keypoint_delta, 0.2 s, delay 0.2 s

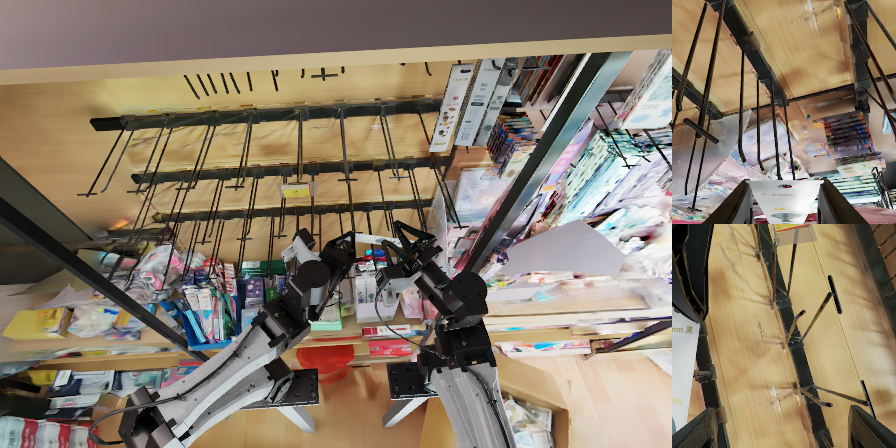R 102 607 381, -59 -12 80, 24 -97 4, 67. L 9 659 404, 42 15 90, 33 -94 1, 33. Camera 1420, -2 83 56, 100 2 0

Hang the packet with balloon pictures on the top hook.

R497510498497509495486498490 L490476499511491491526485491
